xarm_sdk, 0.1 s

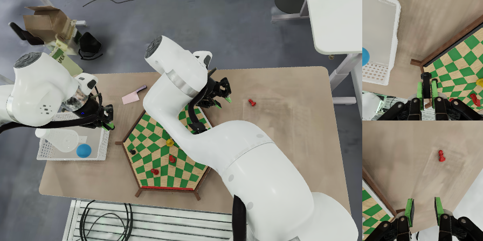R 628 -189 135, -4 -49 -87, 37 -82 44, 33. L 522 229 163, -16 -10 -98, 41 -91 3, 11. Camera 296 -200 853, 33 21 -92, 8 -98 -19
right.set_servo_cartesian([627.6, -188.7, 135.3, 153.1, 12.3, 18.3])
right.set_gripper_position(345)
left.set_servo_cartesian([521.5, 228.9, 162.8, 178.4, 10.7, 23.8])
left.set_gripper_position(118)

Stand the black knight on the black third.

right.set_servo_cartesian([657.8, -237.2, 117.5, 165.9, 16.7, 27.0])
right.set_gripper_position(338)
left.set_servo_cartesian([517.7, 181.4, 162.0, 177.1, 12.6, 40.1])
left.set_gripper_position(1)
